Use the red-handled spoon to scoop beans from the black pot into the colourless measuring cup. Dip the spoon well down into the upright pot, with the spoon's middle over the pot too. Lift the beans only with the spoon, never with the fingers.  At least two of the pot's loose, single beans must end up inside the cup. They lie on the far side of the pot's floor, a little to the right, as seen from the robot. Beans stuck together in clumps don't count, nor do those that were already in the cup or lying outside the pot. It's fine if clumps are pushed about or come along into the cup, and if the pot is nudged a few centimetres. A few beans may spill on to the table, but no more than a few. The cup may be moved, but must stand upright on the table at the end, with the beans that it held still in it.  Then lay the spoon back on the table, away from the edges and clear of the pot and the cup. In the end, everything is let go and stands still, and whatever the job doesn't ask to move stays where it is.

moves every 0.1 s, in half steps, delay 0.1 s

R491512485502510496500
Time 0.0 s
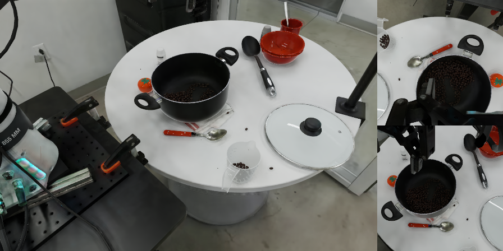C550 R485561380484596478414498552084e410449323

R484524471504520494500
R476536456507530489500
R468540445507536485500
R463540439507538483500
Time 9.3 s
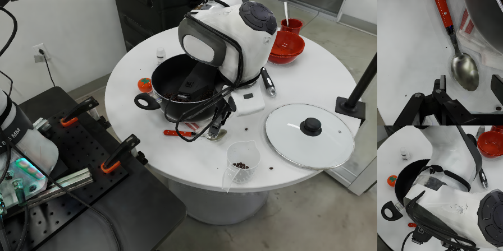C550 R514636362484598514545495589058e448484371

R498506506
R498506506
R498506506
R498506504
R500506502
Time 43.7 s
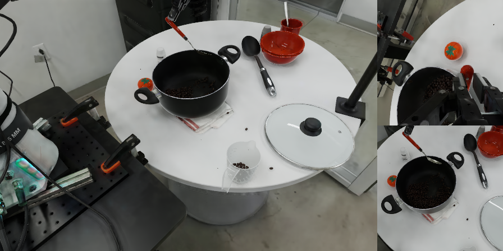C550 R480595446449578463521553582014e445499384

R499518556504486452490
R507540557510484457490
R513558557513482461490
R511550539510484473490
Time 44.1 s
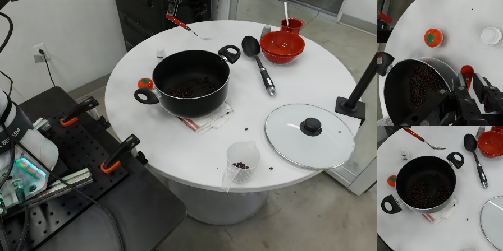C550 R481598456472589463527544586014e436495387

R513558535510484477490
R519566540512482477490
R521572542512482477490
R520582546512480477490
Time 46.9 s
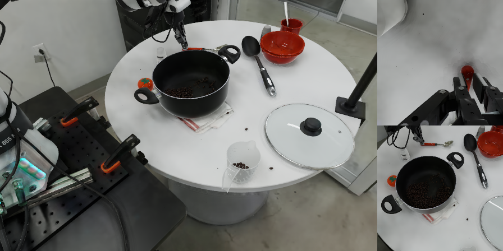C550 R490644483524597497506502600013e426516398

R503514512
R503514512
R501516508500498498492
R502516506
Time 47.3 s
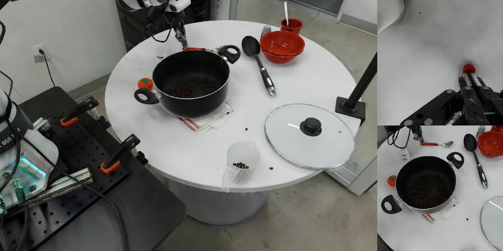C550 R490644484525597497506501600000e426517398

R500516504
R500516502
R498516500
R498516498
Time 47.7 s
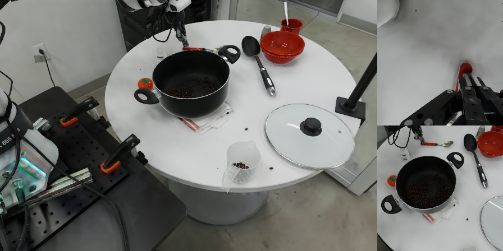C550 R491644485525597498505501600000e426518398

R496516498
R496516496
R496498496
R496480496
R488470495498500496540
R478460494499500492540
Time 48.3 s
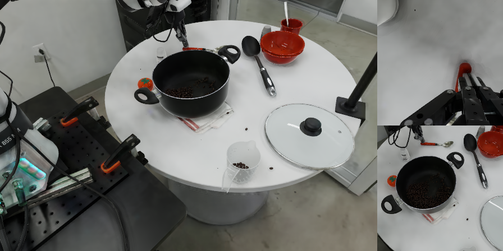C550 R491644485526597498505501600001e425518398

R472456494499500490540
R467456489499500492540
R471462484498500494540
R478466478498500496540
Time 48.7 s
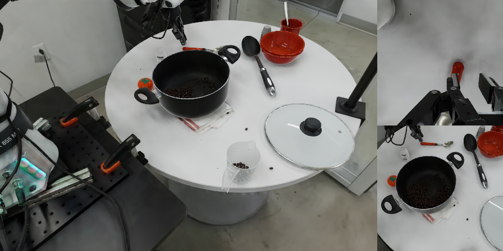C550 R489641487531595499505500600033e422516399

R486474477498500498540
R490478477498500500538
R492482477498500502529
R492484479498502502520
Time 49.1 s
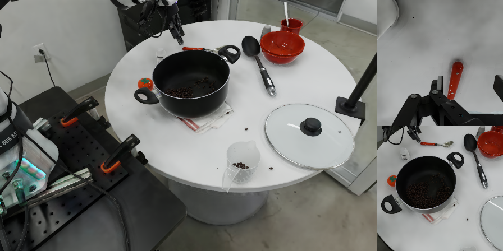C550 R487639487532595498504500600069e419514399

R492484481498500502511
R491484483
R491486483
R493490485
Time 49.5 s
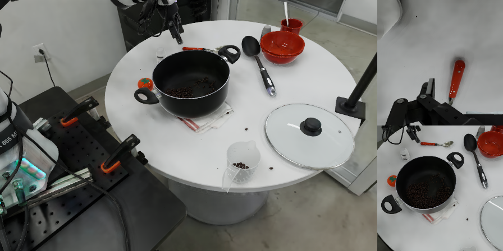C550 R487638486532595498505500600084e419512399

R495496490
R496500496
R498504500
R500504502
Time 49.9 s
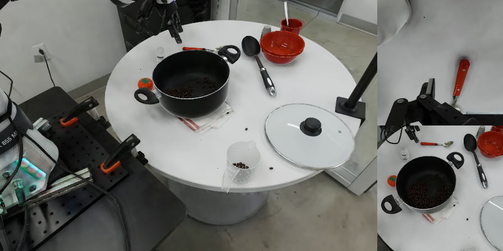C550 R486636484532595497505501600084e419510398

R502504504
R502504504
R502504506
R502504504
R502504504
R502504504
R502504504
R502504504
R502504504
R502502504
R502502504
R504502504
R504502504
R502502502
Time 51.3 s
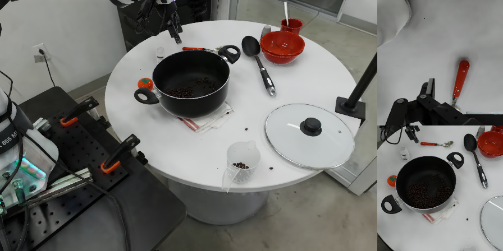C550 R486636484532595498504501600084e419510398

hold
hold
hold
hold
R508518499500506500460
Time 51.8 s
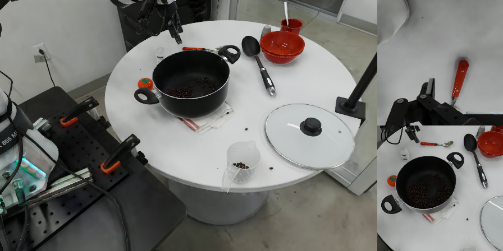C550 R486637485532595498504501600084e419511399

R514532497500510500460
R516534497500510500462
R516538499500512500472
R512534501500514500481
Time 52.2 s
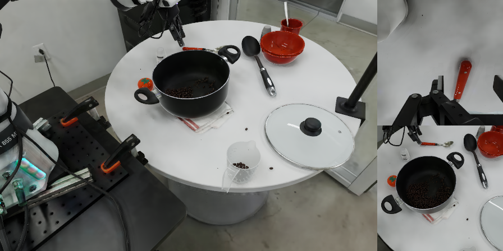C550 R488640484532595497505501600058e420513399

R508530503502514500490
R506524502500514502500
R504522502500512502500
R504518500500512502500
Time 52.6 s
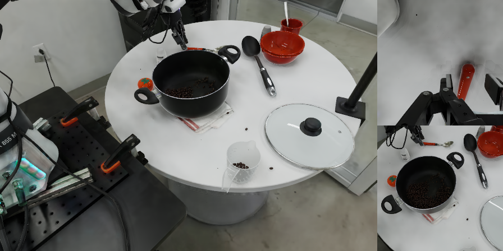C550 R491644484533594497508501600044e421518399

R504518500500512502500
R502516498500512502500
R500514498498512502500
R498510500498510502500
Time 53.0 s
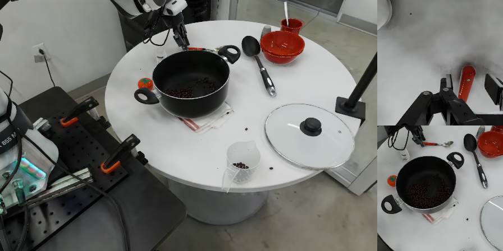C550 R492647484533594496510500599044e422521400

R496504500498510502500
R496502500500508502500
R494500498500508502500
R494500496500508502460
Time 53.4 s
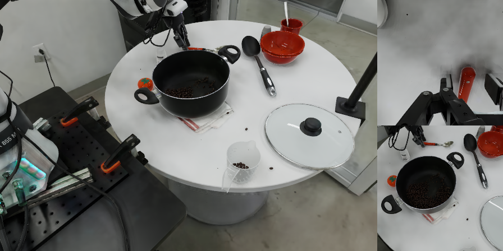C550 R492648485532595496512500599044e423522400

R496500496498508502460
R496500498498504500460
R498500498498502500468
R498502498500500500478
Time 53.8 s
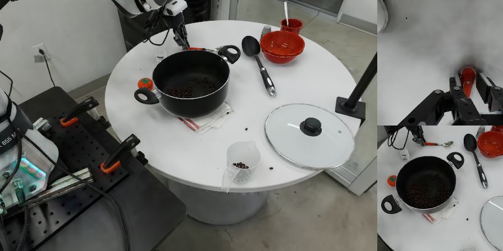C550 R492647485531595494515501599019e423522400

R498502498500500500484
R498502498500500500484
R500502498500500500484
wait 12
R500482498
R500462498
R490434475489498509490
R480408450478494520490
